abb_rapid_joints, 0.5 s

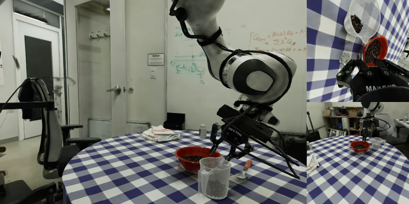R joints -30 47 9 -88 20 119 -40, 622 -168 64, -6 46 -88, -7 88 47, 41. Camera 40 -391 294, 75 65 -8, 66 -76 0
MoveAbsJ [-30.1,46.6,8.6,-88.3,20.1,119.0,-39.9], vmax, fine, tool0;
g_MoveTo 40.6;

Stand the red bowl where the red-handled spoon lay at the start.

MoveAbsJ [-29.3,48.4,8.5,-87.9,20.1,122.1,-39.8], vmax, fine, tool0;
g_MoveTo 40.2;
